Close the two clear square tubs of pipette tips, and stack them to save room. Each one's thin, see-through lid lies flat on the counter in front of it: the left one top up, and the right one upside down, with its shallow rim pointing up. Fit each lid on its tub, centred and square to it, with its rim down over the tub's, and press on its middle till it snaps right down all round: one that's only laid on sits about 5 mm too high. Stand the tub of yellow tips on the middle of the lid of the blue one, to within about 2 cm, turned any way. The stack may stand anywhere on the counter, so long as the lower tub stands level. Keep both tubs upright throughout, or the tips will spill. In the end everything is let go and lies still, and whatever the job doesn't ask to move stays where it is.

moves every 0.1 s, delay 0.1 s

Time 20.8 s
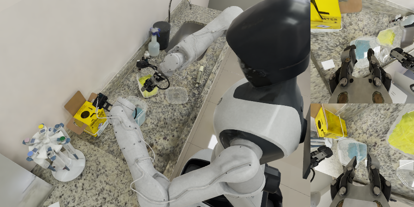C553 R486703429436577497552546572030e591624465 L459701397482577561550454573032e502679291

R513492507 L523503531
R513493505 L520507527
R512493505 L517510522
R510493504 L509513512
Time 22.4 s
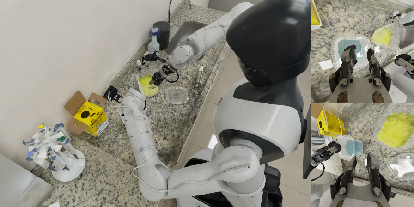C553 R496698434436577497551546572030e603622469 L467703409482577561551454573031e503682300

Re500494497 L501490502
L501491502
L501492501
L501493501
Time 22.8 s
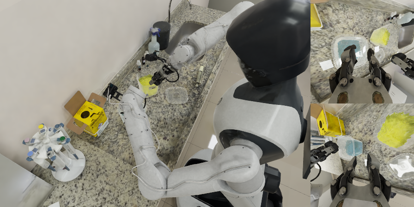C553 R496698435436577497551546572030e603621469 L467699410482577561551454573031e502681301

L501493501
L502494501
L502496501
L502497501
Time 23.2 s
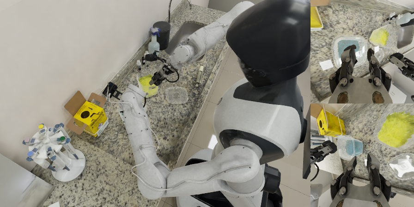C553 R496698434436577497551546572030e604621469 L468698410482577561551454573031e502680301

L501498501
L501498501
L501499501
L501499501
hold
R510503505504493501500 L502499510499502501500
R521507511509487501500 L504499520498503503500
R529510517510487501500 L506501526497503504500
R530510517509486501500 L505502526497504503500
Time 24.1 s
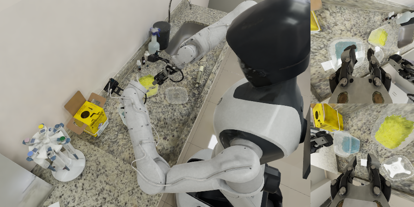C553 R503700438435576495538538584030e610621470 L469697416481578560555457572031e501678307

R530511516509486500500 L504502525497504503500
R529511516510487501500 L503503523497503504500
R529512515510487501500e532512506 L504503523497503504500
R528513514509487500500e532514506 L504503523497503503500
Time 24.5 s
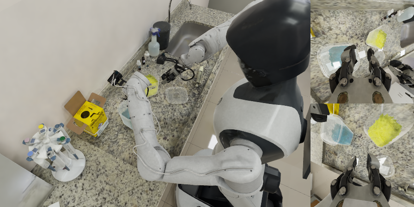C553 R515705444436576492518524595030e623622472 L471698426481579558560463571031e502674316

R526512512508486501500 L504503522497503503500
R525512512509486501500 L503504521497503504500
R525513512510487501500 L503504520497503504500
R523514510510487501500 L503505519497503503500
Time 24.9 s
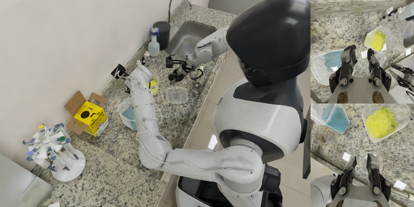C553 R525710448437577490496510599030e634627473 L473699434480580556565468569031e503671325

R522514509509487501500 L502505518497503503500
R521514509509486501500 L502505517497503504500
R520514508509487501500 L502505517498503504500
R519514507510487501500e514505497 L502506516498504504500
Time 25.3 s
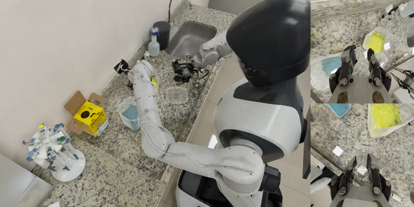C553 R534716451438578487475496597030e641629472 L474701442479581554570474567031e506668332

R517514505510487501500e510501497 L502506514498504503500
R516515504509487501500 L502506513498503503500
R515516503509487500500 L501506513498503503500
R515516503510488500500 L502506513498503503500
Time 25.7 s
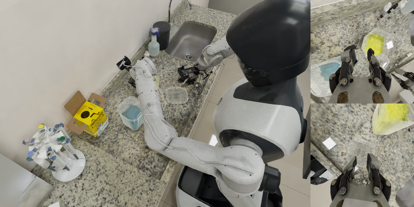C553 R540721453439578486458483589030e644628471 L475703447478582553574478564031e508666337

R513515502510488501500 L501505511499503503500
R513515501509488500500 L502505511500504503500
R513515501509488500500 L501506510500504503500
R513515501509488500500 L501506509500504502500
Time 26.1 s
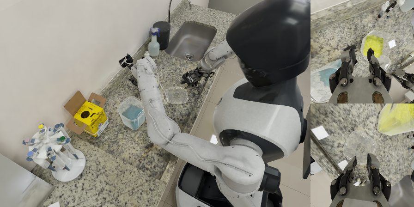C553 R545727453441580487441469574030e643626471 L476705452478581554578482559031e511665342

R512514501509489500500 L501505508500504502500
R510513501509490500500 L501504508500503503500
R510512501509490500500 L501503508500504503500
R510511501509490501500 L501503507500504502500
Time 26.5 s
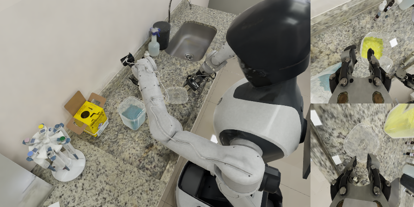C553 R549732454442581489430459559030e641624471 L476706455479580556582484554031e513664345

R509510500509490501500 L500503505500503502500
R509510500509490500500 L501503505500504503500
R507509500509489500500 L500503505500504503500
R506508500508490500500 L500503504500504502500
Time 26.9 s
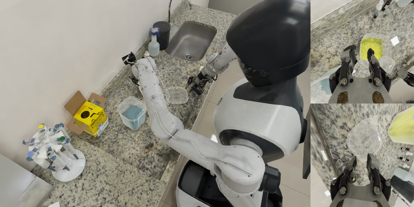C553 R552735454443582491424452543030e639623471 L477707457479580557585486550031e514663346

R504505500505494500500 L500502502
R504505500505494500500 L500501501499502502500
R504505500507492501500 L500501502500503503500
R504504500506494500500e491495500
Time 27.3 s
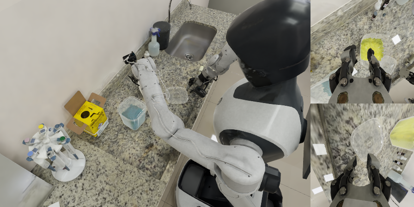C553 R553737454443582492420447527030e636622471 L477707458480579558588489546031e514663347

R504504500506493500500e489495499 L500502501500503501500
R503504500509490501500 L500502501500504502500
R503504500509490501500 L498501500
R502503499509490500500
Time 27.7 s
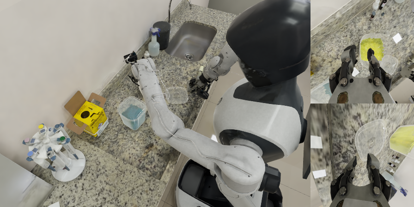C553 R555739454443582494418444511030e633620470 L477707459481579559590490543031e514663347

R501502500509489501500
R501502500509489501500
R501502501505494500500 Le498495499
Le498495499
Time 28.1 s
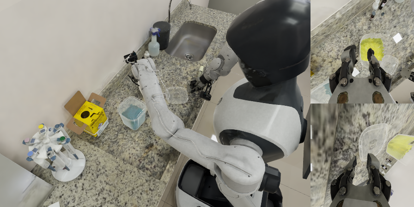C553 R555740454444582496418443494030e630619470 L477708459482578559590489542031e514663347

L498500499
hold
L502501500
hold
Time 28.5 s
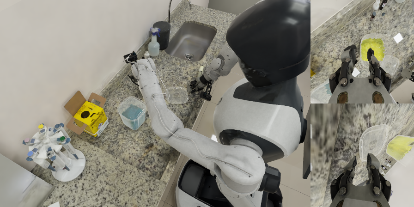C553 R555740454443582496418443494030e630619470 L477707459480578559590490543031e514662346

hold
hold
hold
hold
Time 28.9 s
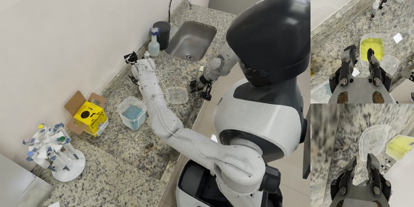C553 R555740454443582496418443494030e630619470 L477708458481579559590490543031e514662346

hold
L499507501
L499514501
L501518499
L502516500
L501510500
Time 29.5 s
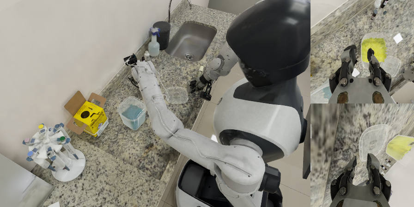C553 R555740454443582496418443494030e630619470 L476713459480578559590490543031e514664347

L501509500
L501510500
L502509500
L502508501
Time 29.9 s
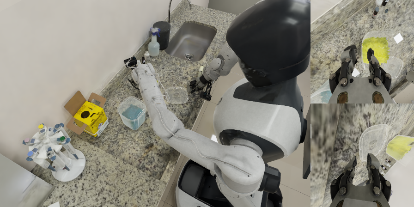C553 R555740454443582496418443494030e630619470 L476715458480578559590490543031e515665347

L502507501
L502507500
L501506500
L501506500
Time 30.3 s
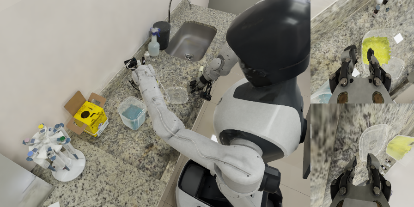C553 R555740454443582496418443494030e630619470 L476717459480578559590490543031e515666347

L501506500
L502505501
L502503501
L502502500
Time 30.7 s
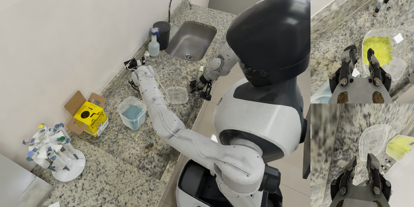C553 R555740454443582496418443494030e630619470 L476718459480578559590490543031e516666347

L502502500
L502502500
hold
hold
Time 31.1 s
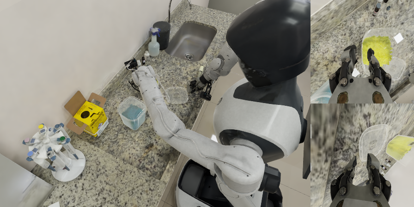C553 R555740454443582496418443494030e630619470 L476719459480578559590490543031e516666347

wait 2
L500500500500500500470
L500500500500500500470
L500500500500500500483
hold
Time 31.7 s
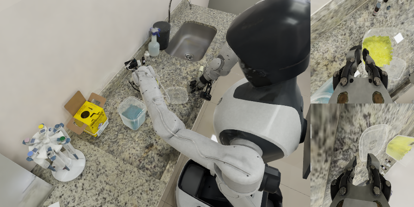C553 R555740454443582496418443494030e630619470 L476719459480578559590490543002e516666347

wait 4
L499488499
L499477498
L495462493
L494454487
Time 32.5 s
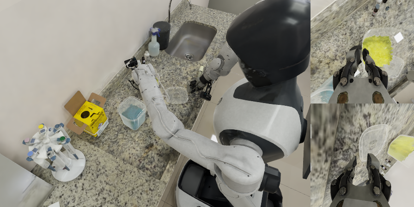C553 R555740454443582496418443494030e630619470 L476712457481579558590490543002e513664344

L491450480501499501499
L491449477
L490448476501499501499
L489448475
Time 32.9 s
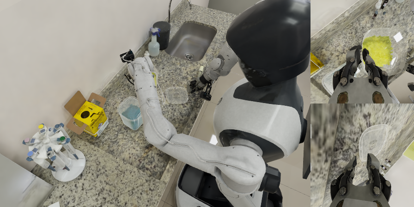C553 R555740454443582496418443494030e630619470 L473696448480580557589491544002e506659337

L491452477502499501499
L491456479
L495473489
L497488497
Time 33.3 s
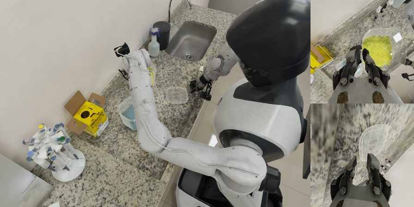C553 R555740454443582496418443494030e630619470 L470680439479579558589491545002e501654330

L500497500
L499498500
L499498500
L499498500
L499498500
L499498500
hold
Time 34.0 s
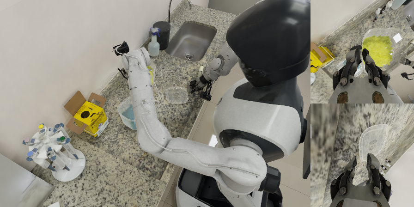C553 R555740454443582496418443494030e630619470 L470678439479579558589491544002e501653329

hold
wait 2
L495500486500499499499
L491501473
L489502467500498500499
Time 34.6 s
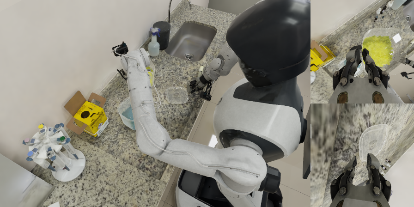C553 R555740454443582496418443494030e630619470 L468677435479579558589490545002e500653326

L492503468
L493502470
L492502471
L493502473501500500499e495498471
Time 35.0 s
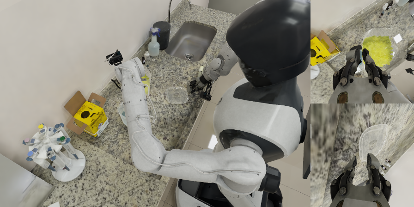C553 R555740454443582496418443494030e630619470 L463678421478579558588490547002e496656313

L493502474e496496471
L491502475499499501499
L493501478
L496502479500500500499
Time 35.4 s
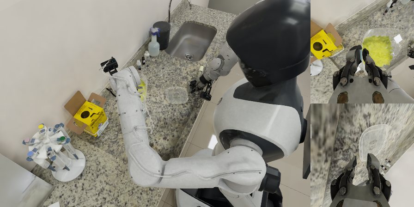C553 R555740454443582496418443494030e630619470 L460678411477578558587490548002e495656303

L495502480
L496502482500500500499
L496502483500499500499e500495482
L497503485e501494483
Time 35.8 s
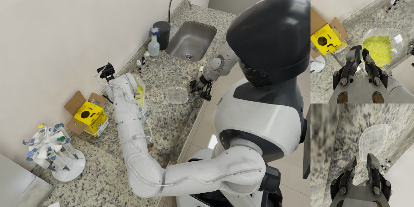C553 R555740454443582496418443494030e630619470 L458679403477578558586489549002e495656296

L496503486
L499503493
L500506496500500500499
L500507497
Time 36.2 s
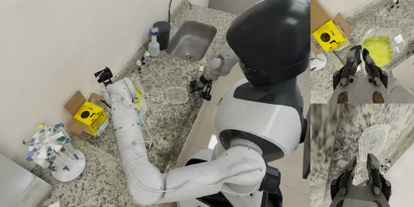C553 R555740454443582496418443494030e630619470 L456680399476578558586489550002e495655291

L500507497
L501506499
L502507500e500497496
L502507501e500496496
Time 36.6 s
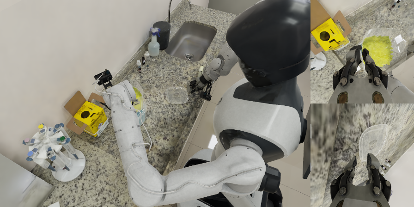C553 R555740454443582496418443494030e630619470 L456682398476578558586489551002e495656290

L501506500
L501505501
L501505501
L501505500
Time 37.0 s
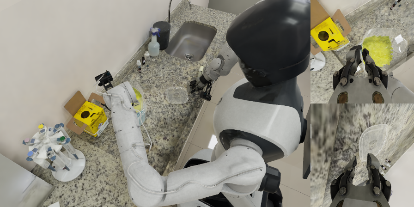C553 R555740454443582496418443494030e630619470 L456684398476578558586489550002e495655289

L501503500
L502502500
L502502501
L501502501
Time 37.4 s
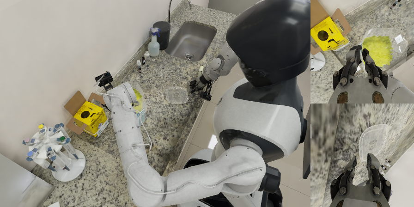C553 R555740454443582496418443494030e629620471 L456684398476578558586489550002e495655289

L501502501
hold
R499505500 L501501500500500499530
R497511501500500501500 L501501500500500499530
R496511501500500502500 L501486500500500500521
R496509500500500502500 L500471499
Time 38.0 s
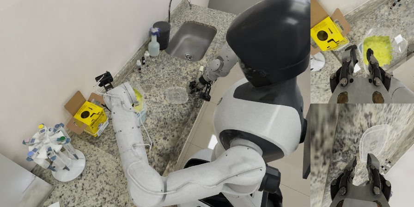C553 R554742454442582496419442493030e629622472 L456684398477578558586489550028e495655289

R497505499 L499471500
R496502499500501503500 L503474492
R494500500500501504500 L508473484
R496501500 L505476486
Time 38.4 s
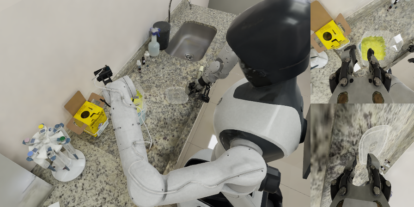C553 R552744454439579496421439493030e629626473 L458672395477578558586489550030e495650288

R494500500499500505500 L506483486501499500500
R492499499499500508500 L509487482501498499500e505488479
R493501499499501509500 L509486480502497498500e506487476
R493502500499501509500 L507487480502496499500
